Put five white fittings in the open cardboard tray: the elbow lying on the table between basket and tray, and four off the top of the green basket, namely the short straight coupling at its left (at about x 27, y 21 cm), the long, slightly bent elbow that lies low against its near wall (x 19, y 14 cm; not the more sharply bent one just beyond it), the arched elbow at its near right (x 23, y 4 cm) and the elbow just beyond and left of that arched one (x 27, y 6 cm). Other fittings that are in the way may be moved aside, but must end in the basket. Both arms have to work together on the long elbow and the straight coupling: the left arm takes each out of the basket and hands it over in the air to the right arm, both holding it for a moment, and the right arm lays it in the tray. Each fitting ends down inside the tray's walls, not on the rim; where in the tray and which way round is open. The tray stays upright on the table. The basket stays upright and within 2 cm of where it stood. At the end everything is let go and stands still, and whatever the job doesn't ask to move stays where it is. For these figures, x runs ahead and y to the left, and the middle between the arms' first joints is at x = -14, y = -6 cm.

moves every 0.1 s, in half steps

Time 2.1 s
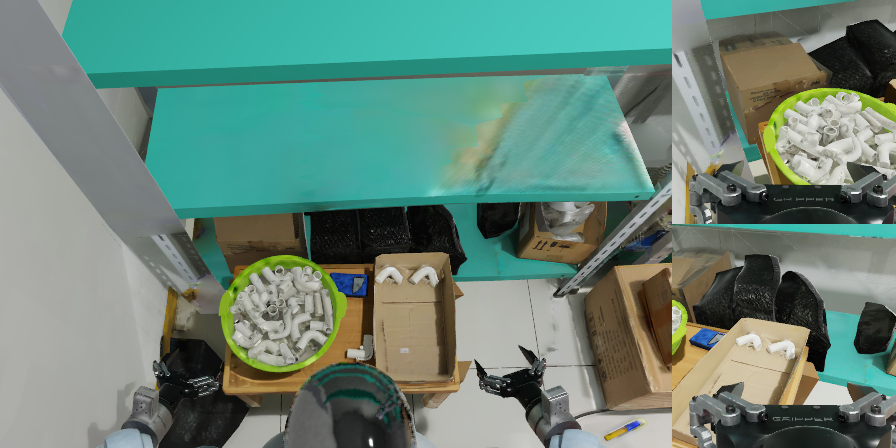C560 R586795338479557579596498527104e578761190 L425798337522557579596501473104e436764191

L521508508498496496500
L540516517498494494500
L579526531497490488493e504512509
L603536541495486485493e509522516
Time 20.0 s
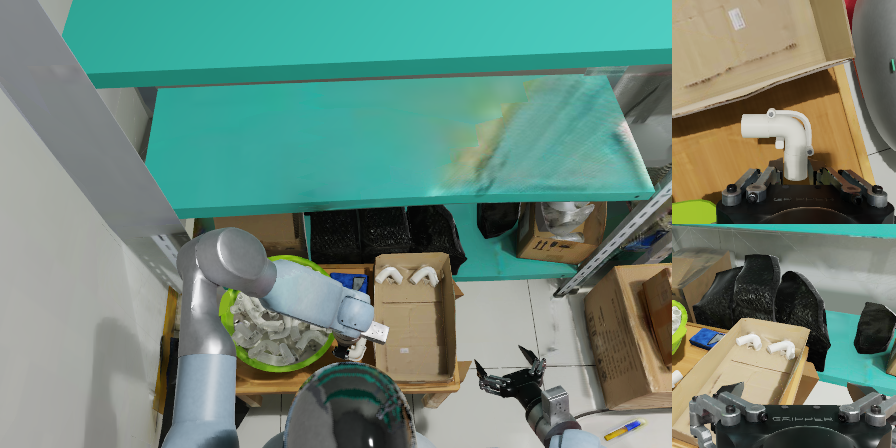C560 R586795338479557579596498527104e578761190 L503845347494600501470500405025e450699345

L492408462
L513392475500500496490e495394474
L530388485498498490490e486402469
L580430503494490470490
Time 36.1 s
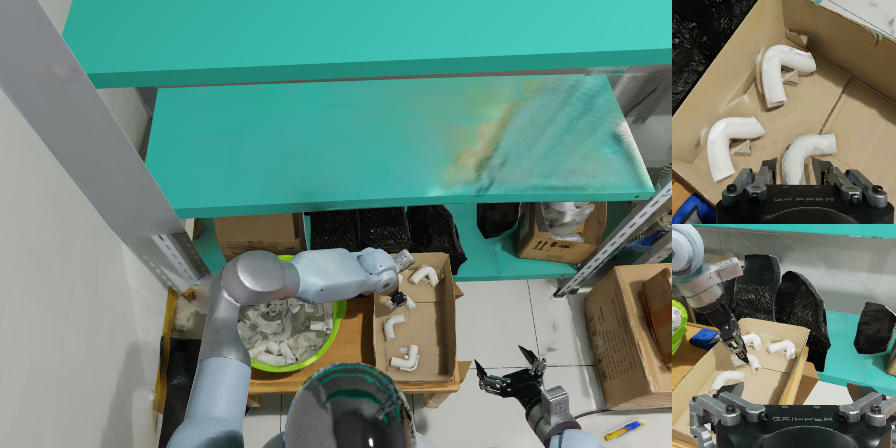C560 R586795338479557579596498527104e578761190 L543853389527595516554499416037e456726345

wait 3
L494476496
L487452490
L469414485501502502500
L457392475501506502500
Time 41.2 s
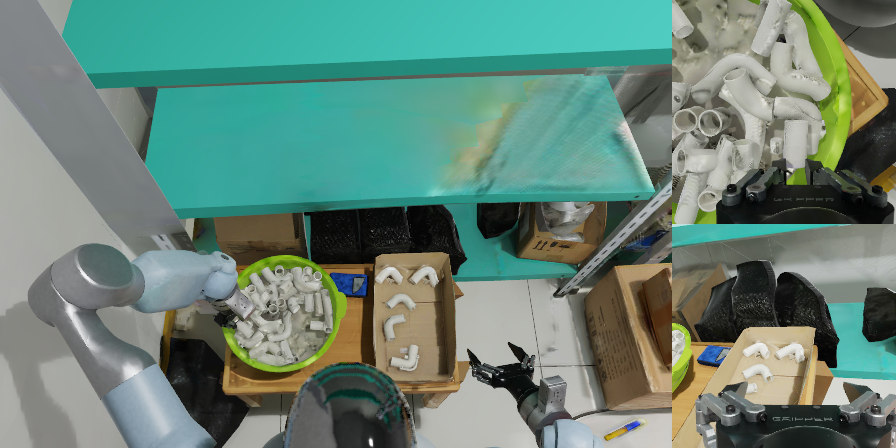C560 R581796342476558578597518517095e585762193 L437833363500600499437499422020e404683325

R436518519476514536485 L545412504499486492490e473462462
R436522519474516535490 L589414503497472484490e473480468
R436514523474518535485e598490565 L631446505498464479490
R434508529473520533489e567522575 L646476504499460478490
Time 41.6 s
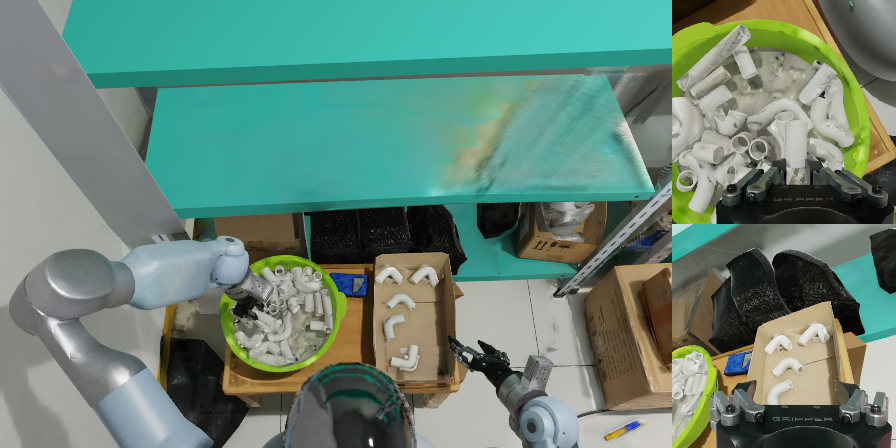C560 R569800347470565570589545496078e608756203 L456820363512599498457504410020e401680322

R436506532472520532485 L652496498497460477490e500554524
R434500535472520532490 L650496494494460476490e495566524
R435500537471522528487e543548614 L653494497495458474490
R439500540469522524491e564524633 L653494497496458476490
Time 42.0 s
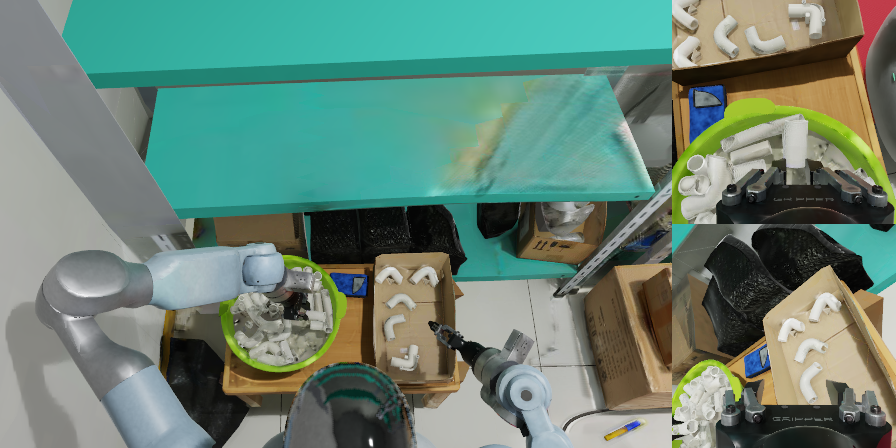C560 R557801353466573560574560470062e614767223 L487819363529596502488506401020e402692327

R443504534465520520488 L652496493497458477490
R444502537463522520492 L652496493495460478490
R443498540462520519489e508530655 L648496490494462476490
R446498541463518516492e507514658 L644496495497462477490
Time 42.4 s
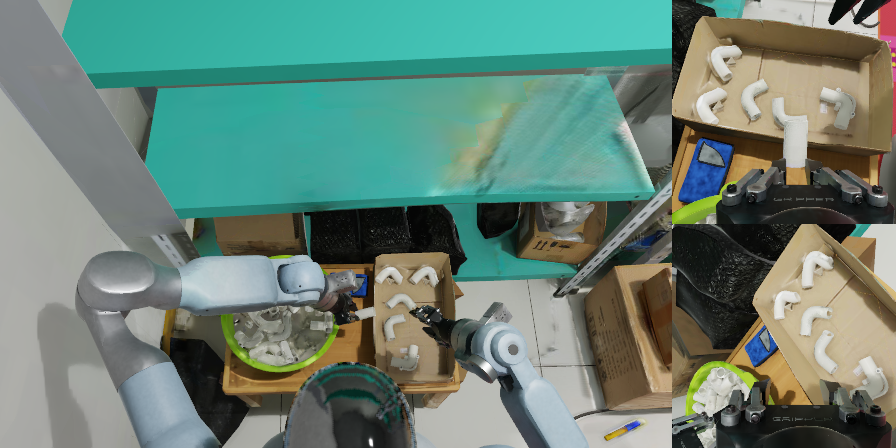C560 R545803359463582543559557442050e618774252 L517818363542590511519503402020e409705334

R461498536466514508492 L611498495497470482490e545548528
R465498530470512506495 L588496492496478486490e546524526
R480498520485508505500e500492561 L539498505499488494490
R493500509e513484520 L512500503
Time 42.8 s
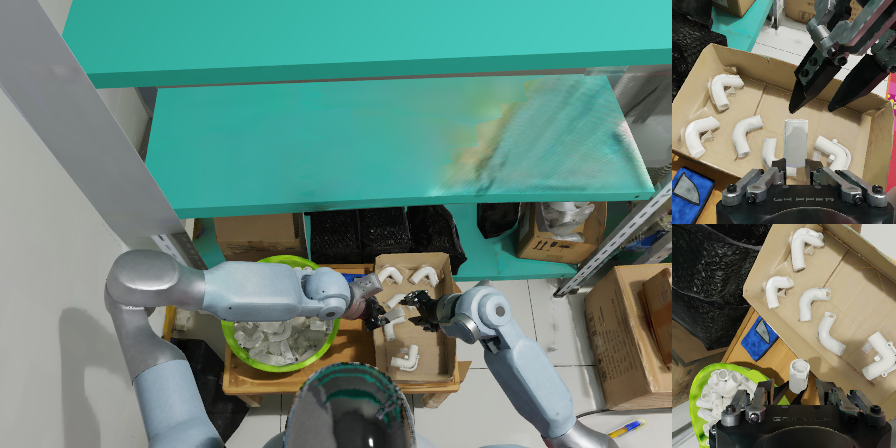C560 R540803363462587532552549430044e616775270 L532817361548587514532498405020e415712338

R504502500 L497500508
L496500506
L496500506
L498500505
L498500505
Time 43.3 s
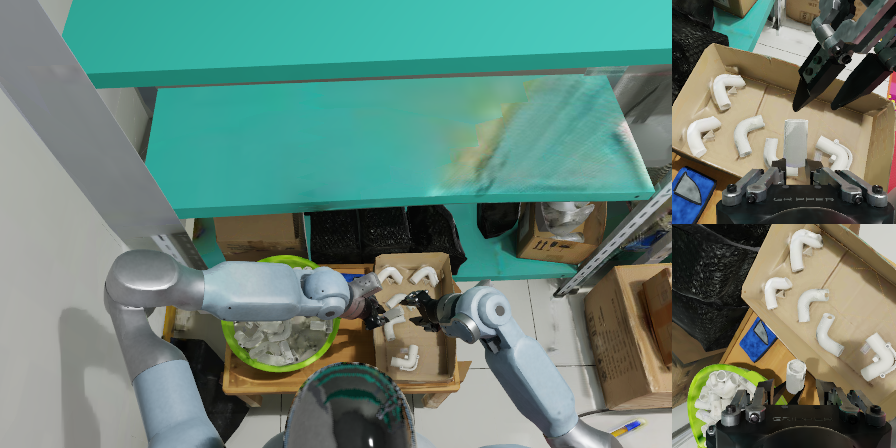C560 R540803363462587532552548430044e617774271 L532817362548587515532498405020e415712338

hold
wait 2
R493516505
R486532513
R480546513e514486512
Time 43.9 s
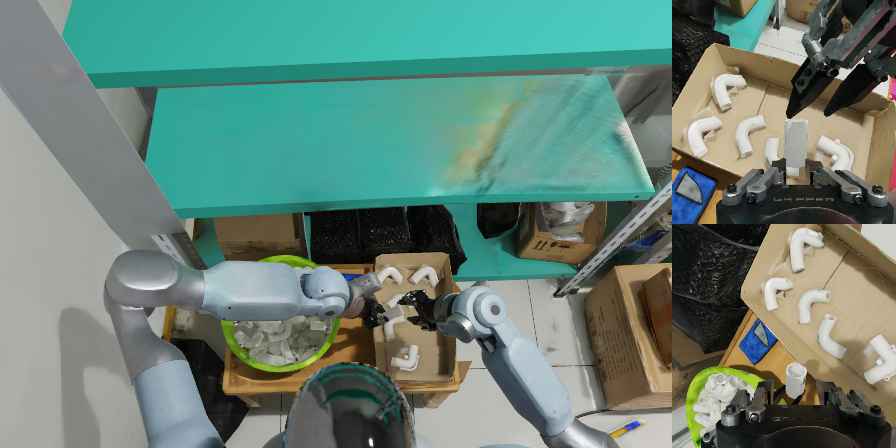C560 R538806365462587532552549430044e617775271 L531817362548587515532499405020e415712338

R478550514e522476515
R488544512
R489534509
R492518506500498500460e508490509
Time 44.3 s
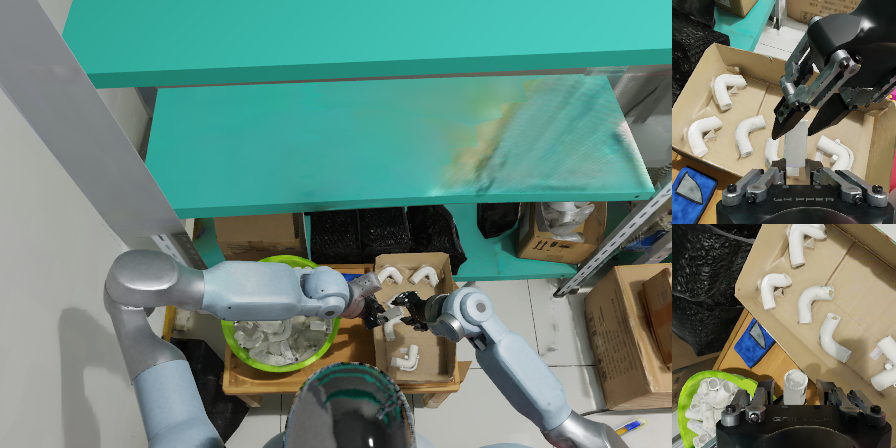C560 R535814367462587532552549430038e619772273 L531817362548587515532499405020e415712338

R496506502500498500460e512486508
R503500501501500497468
R498500501500500500483
R500500500500500500483
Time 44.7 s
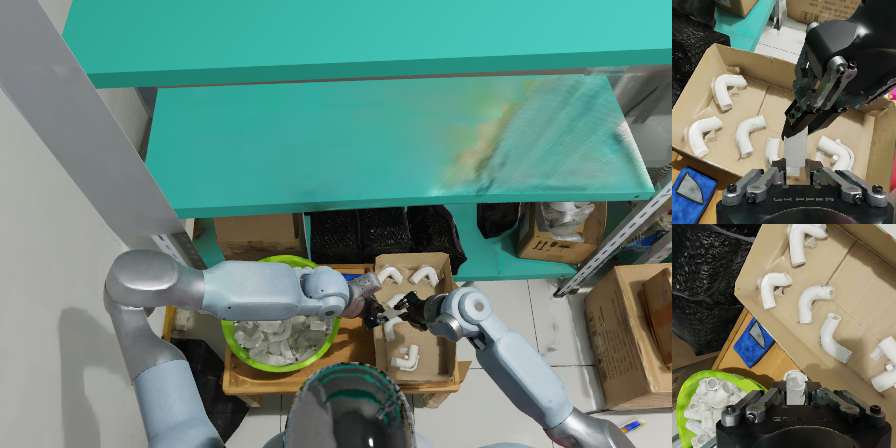C560 R535814367462587532552548430018e620771274 L531817363548587515532499405020e415712338

R500500500500500500483
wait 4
L502500499500500500518
L502500499500500500518
L500500500501500502516
L500500500501500502505
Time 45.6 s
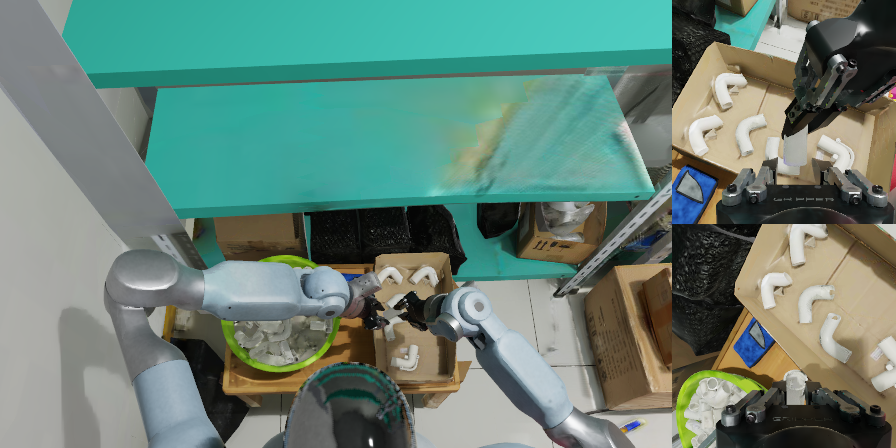C560 R535814367462587532552548430018e620771274 L531817362547587515532499405036e415711337

hold
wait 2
R516514511 L484486494
R532530519 L467474488
R562562532498510501490 L428470479498508505500e458434473
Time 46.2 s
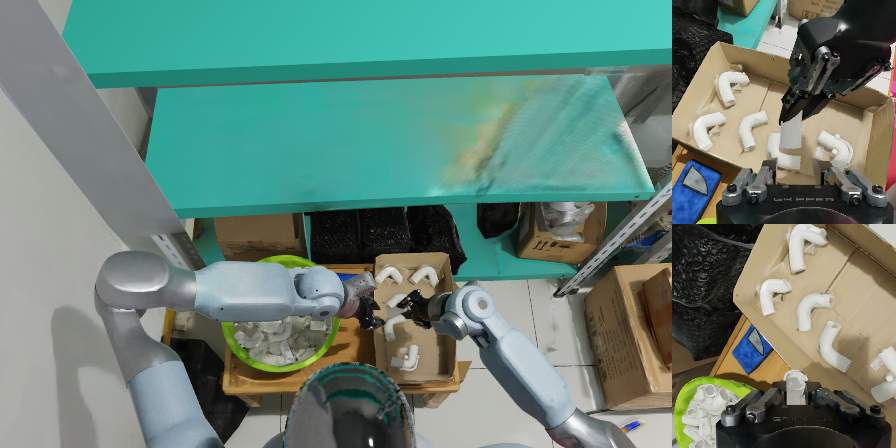C560 R539818371462586533552549430018e620771273 L527814361547587514531499405037e411708335

R579582542498518501490e518486477 L400474469495516513500e452416464
R585604540494536502490e502504469 L375494473495524524500
R576612535493552505490 L366516468491530530500
R547612519494546507490 L362528468490532533494
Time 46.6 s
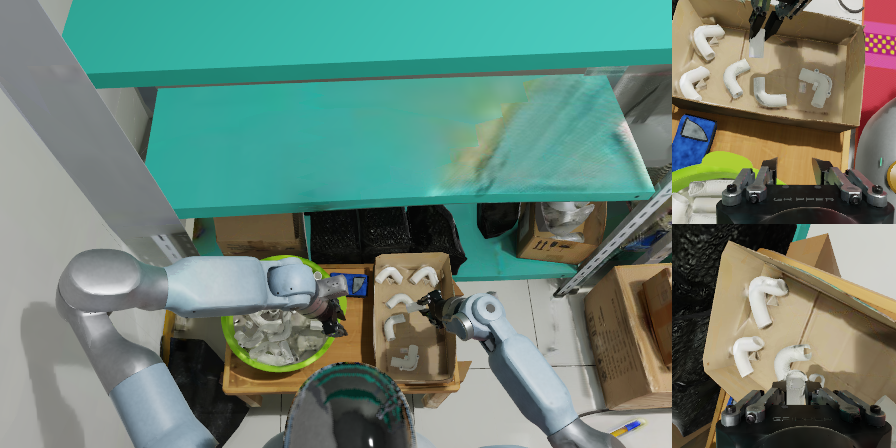C560 R553837379469586541530550418018e619773267 L503814353533594502512497401036e405694330

R533602512496534506490 L362528473490532533494
R519576503497518503490 L363530474490532533493e524432494
R510556498496506500490 L363530474490532533500e535434500
R504528498497500499520e486512497 L372538477491530530500
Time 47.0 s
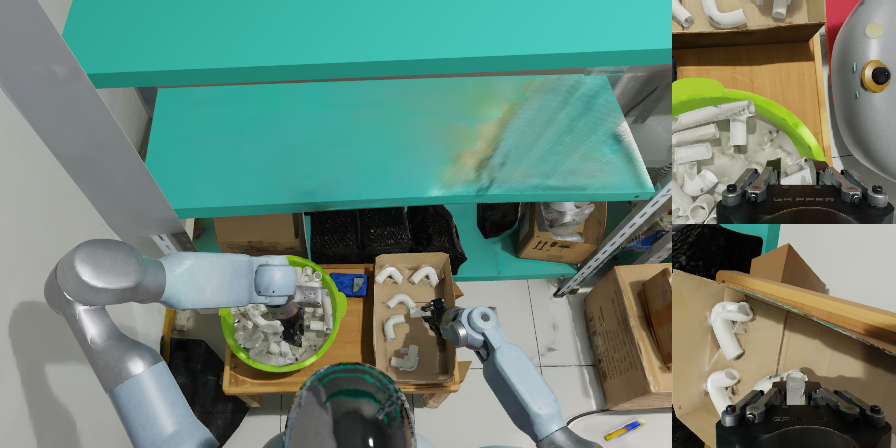C560 R557851380472586543520549415019e615777264 L476821347510599490489491401029e409683329

R499510498500500500520e489508496 L385548476492526527500
R500500500500500500518 L423550479495516518500
R500500500500500500506 L458550483496508511500e533506521
L483532490e527502517
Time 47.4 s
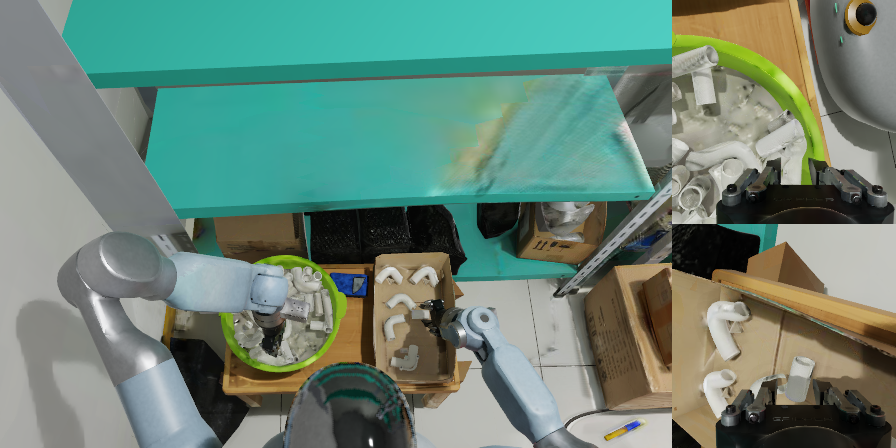C560 R557851379472586542520548415037e614778263 L463830343498599486479486403029e414682332

L489512496
L496502502
hold
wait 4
R505482491 L498524496
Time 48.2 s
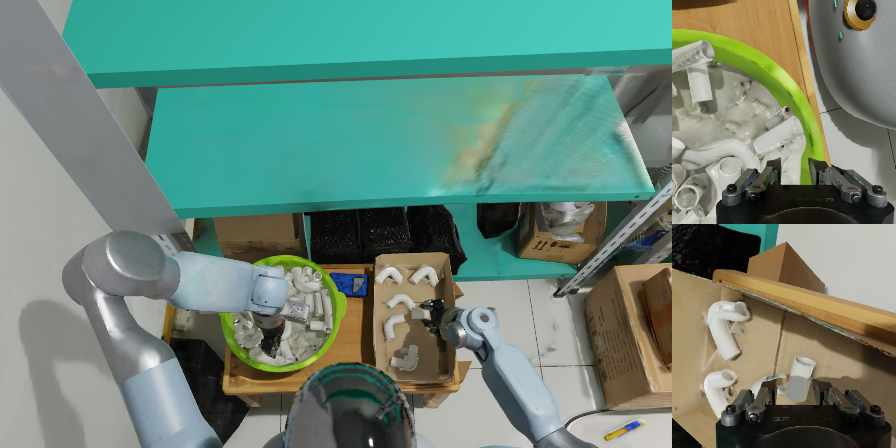C560 R557851379472586542520548415037e615778263 L462831344497599486479486403029e416683333

R510466483 L497548493500498500500
R503434472500494500500 L497552488
R490412463497488499500 L496542491
R470392465499482498500 L498534494e526510515
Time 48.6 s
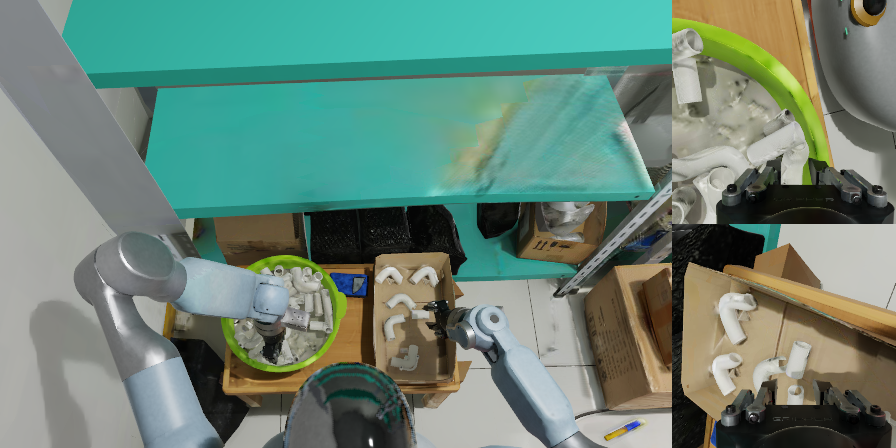C560 R556838373470587539525546415037e620773262 L462840342498599486480486403029e417689335

R449386468499476498500e516482521 L498532494e531506515
R441380469499472498506e513484540 L495518498500500500472
R440378472499472498506 L494506496500500500472
R448388475499474498506 L494504496498500501478e518492505
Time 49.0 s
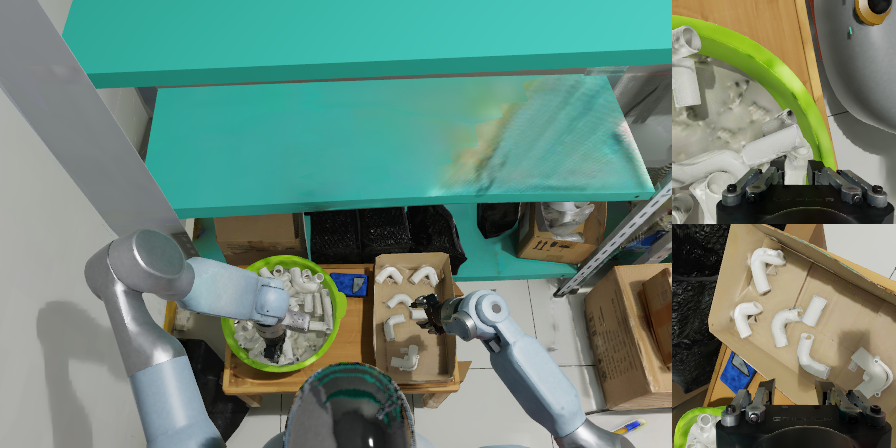C560 R546816366465589530540543419042e623769269 L462842342499599486480486403023e420689337

R448398475499476498500 L494504496498500501479e525488507
R463422481499482498500e521458558 L494504496501500502479
R468440488500486500500e526452550 L493504494
R491472493501492497500 L493504494
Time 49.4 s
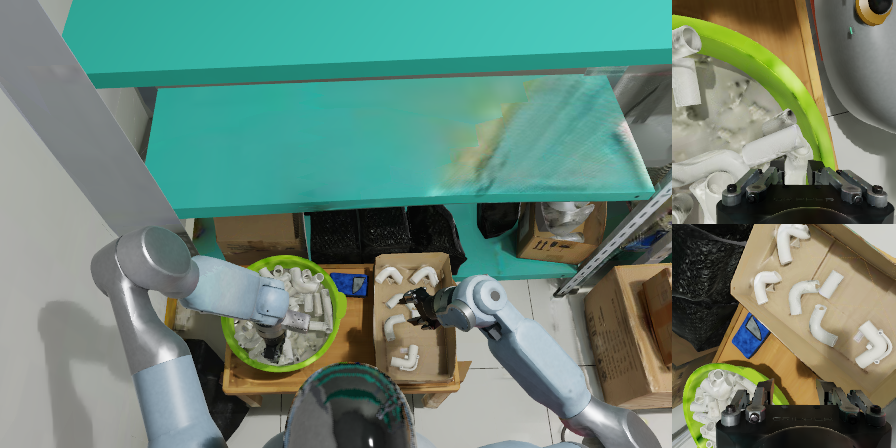C560 R538801362462589525550542424044e625763279 L462842342499599487480487403023e423688338

R495490498 L494504496e508498503
L494504496e508498503
L493504494
L494504496
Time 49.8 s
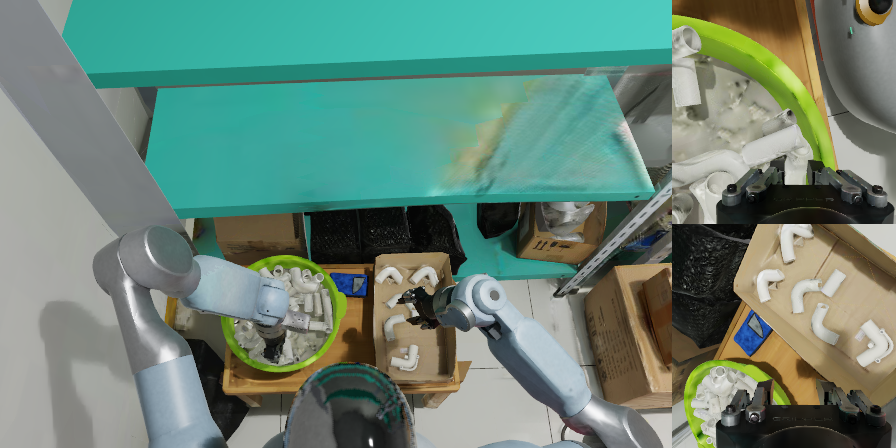C560 R538801362462589525550543425044e626762280 L462842342499599487480487403023e424687338

L494504496
L494504496
L494504496
L495488498
L496472500
L498460501
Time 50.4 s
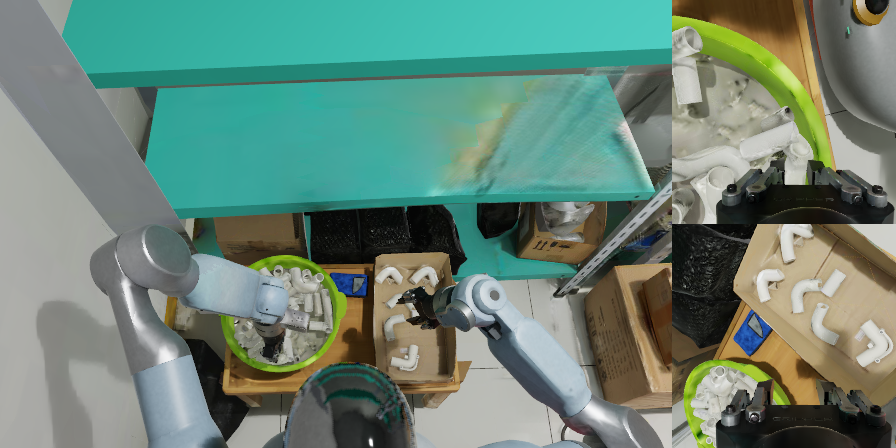C560 R538801362462589525551542425044e626762280 L462839342498599486480486403022e424684337

L500458504
L500454504
L501450506
L519426514500496496490e499442472
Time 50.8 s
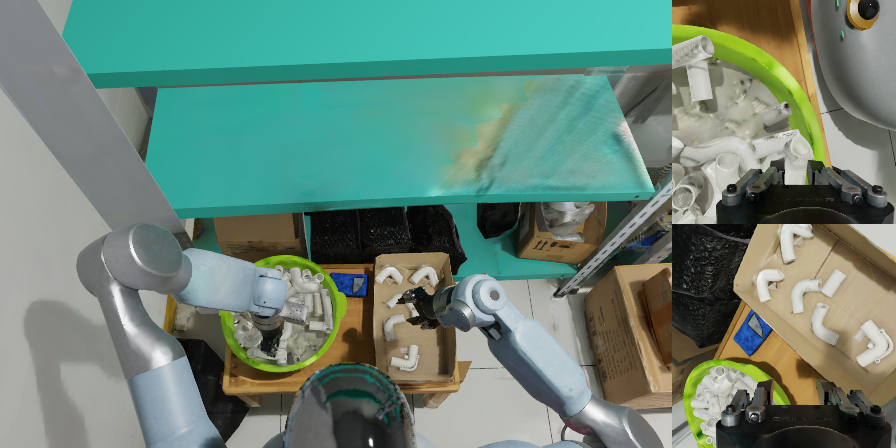C560 R538801362462589525551542425044e626762280 L462830343499599486481486403022e423677333

L537404521501492493490e497430462
L587426534508484483490
L629460536510474474490
L644486531509470470490
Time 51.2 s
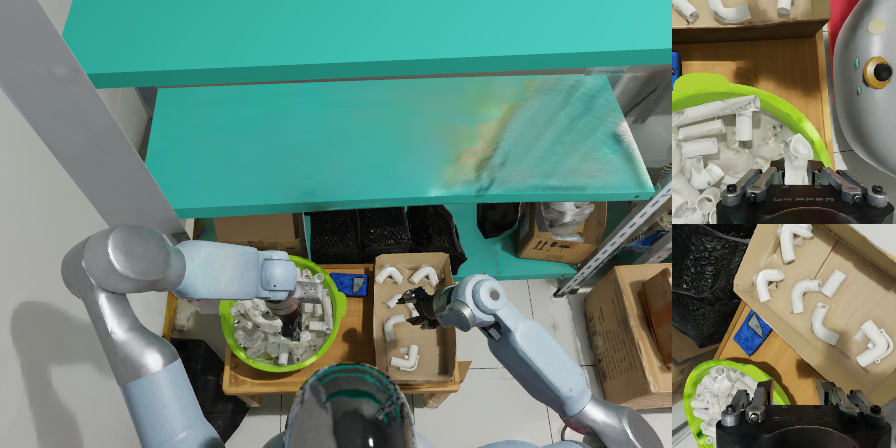C560 R538801362462589525551542425044e626762280 L481818350514599492495492400022e421673330

L647496532509468470490
L647502532509468470490
L646502530509470470490
L641502528509472470490
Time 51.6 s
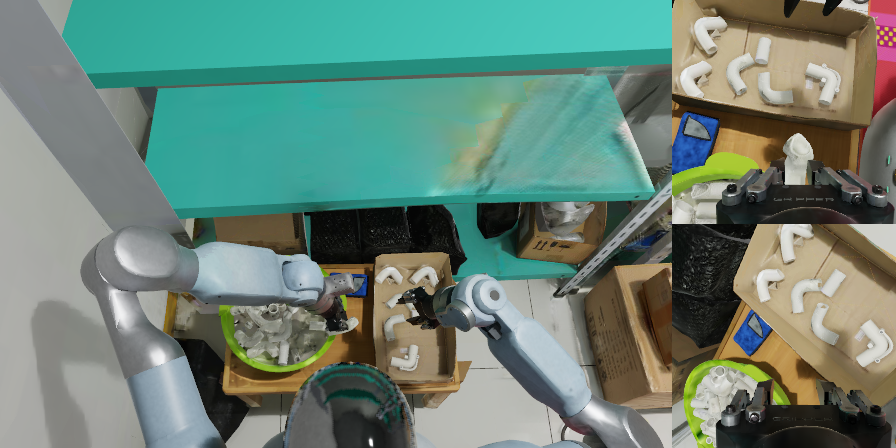C560 R538801362462589525551542425044e626762280 L511817358535594505518498402022e422684336

L640500527509472470490
L609500520506478478490
L582500513504484483490
L542500510502492490490
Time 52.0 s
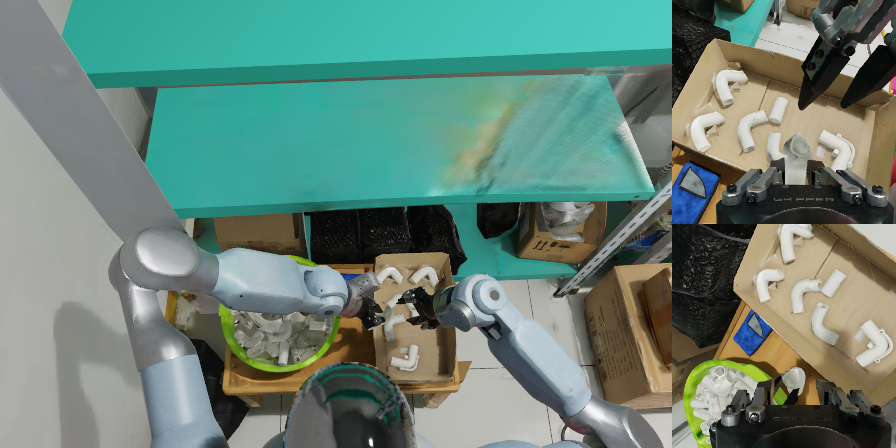C560 R538801362462589525551542425044e626762280 L530817362547587515532499405022e426693340

L515500500
hold
L504498498
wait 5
R493518503
R483534505
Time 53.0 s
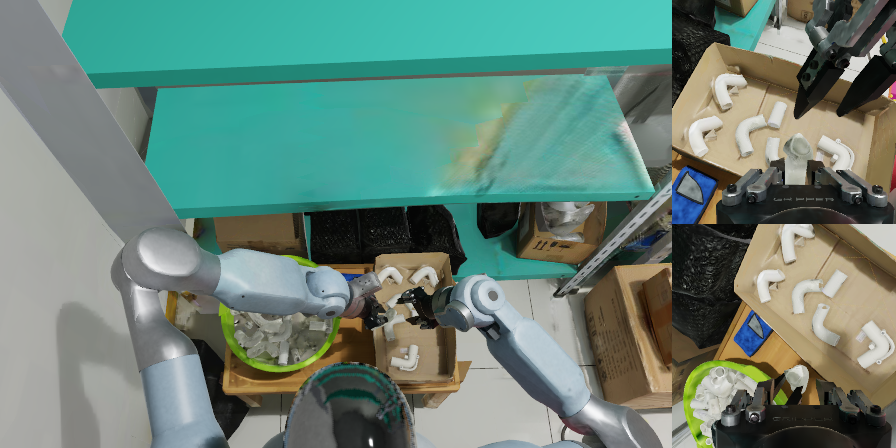C560 R537803363463589526551543425044e625763280 L531817362547587515532499405022e426694340

R475550508
R474554509e496500515
R480548509e500492515
R491536508
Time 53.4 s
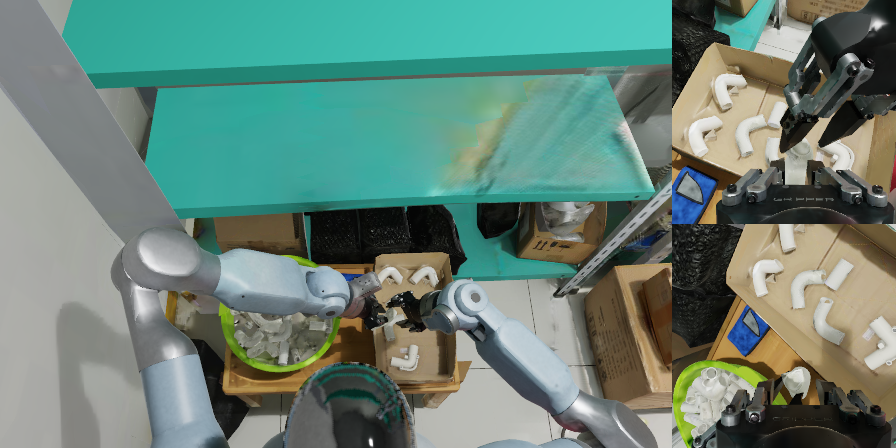C560 R533812364462589525551542425044e624764282 L531817362547587515532499405022e426694340

R495518509499502498460
R497506503500502500460
R499500503500502500467
R501500502500500500479
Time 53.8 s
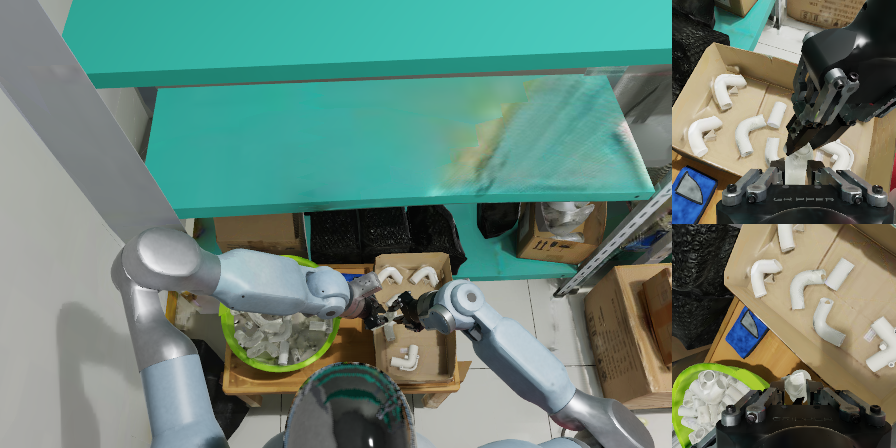C560 R532813365463589525551542425022e623765282 L531817362547587515532499405022e426694340

R501500502500500500479
R501500502500500500479
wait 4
L498500501500500500516
L500500500500500500516
L500500500500500500514
R498498501500500500494 L498500501500500500505
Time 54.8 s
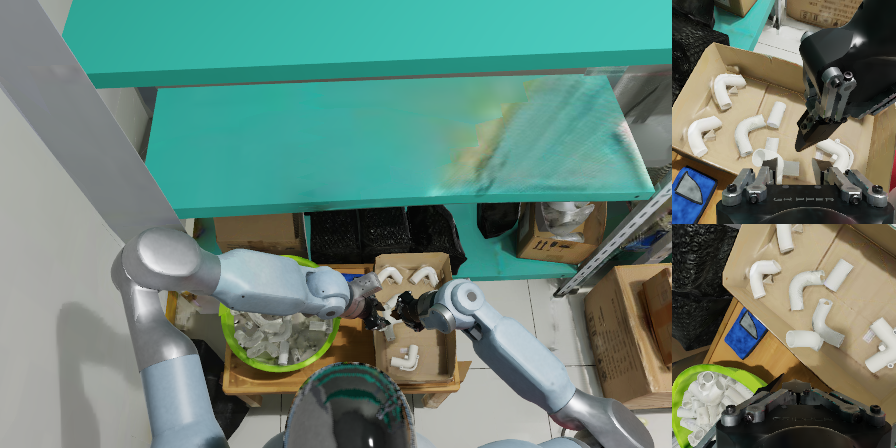C560 R532814365463590525551542425000e623765282 L531817362547587515532499405037e426694340

hold
hold
L500500500
hold
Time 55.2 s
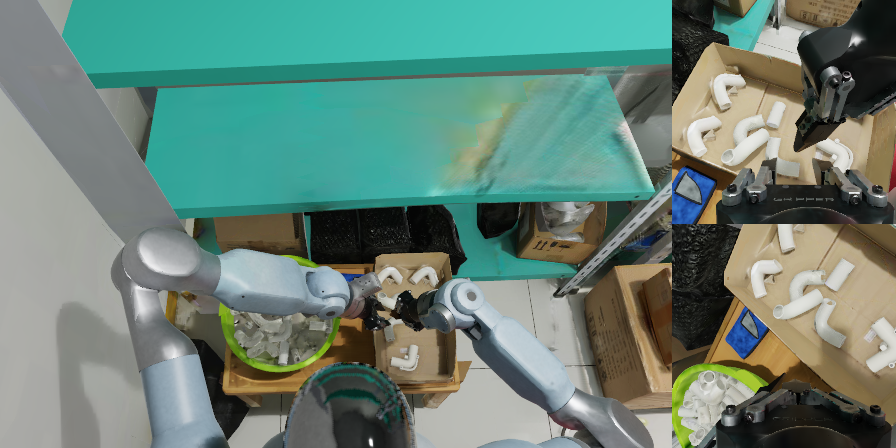C560 R532813365463590525551542425000e623764283 L532817362547587515532499405037e426694340

hold
hold
R510482493500500500514
R519464488500500500506
R549456472502500499515 L501504513501512506500
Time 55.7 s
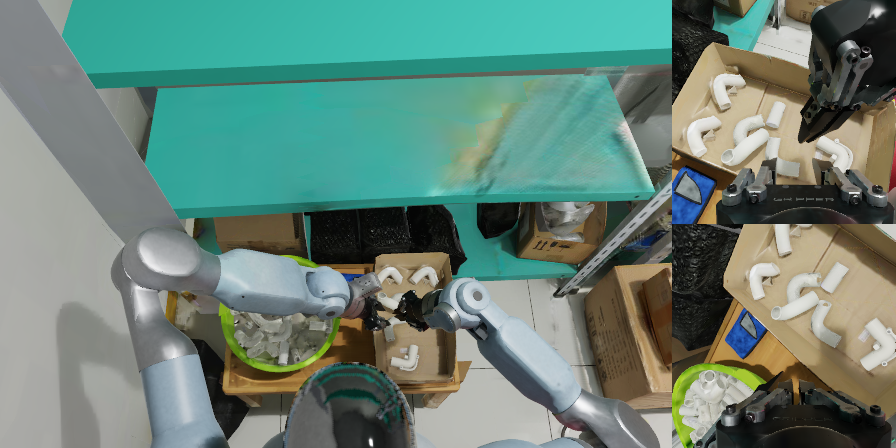C560 R536809363463590524550541424007e626761280 L532818362547587513530498405037e427694341

R570460456503500501509 L500510526502524510500
R587474445500500500526 L502514554505536517500
R588482442500498500521 L497518564505544522500
R572490454499498498523 L501518574508546523500
